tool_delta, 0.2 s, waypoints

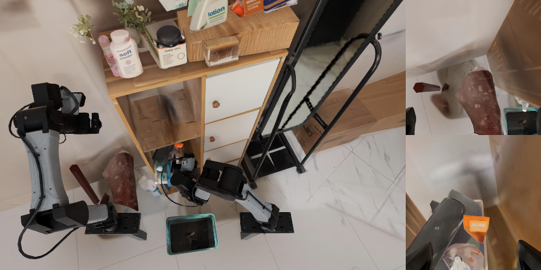R -87 983 423, -19 23 95, 96 23 14, 69. L -404 685 416, -2 88 48, 100 0 3, 98. Camera 1548, 1 88 48, 100 -1 0

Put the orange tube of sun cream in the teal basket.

R505497537502501499501 L500500500
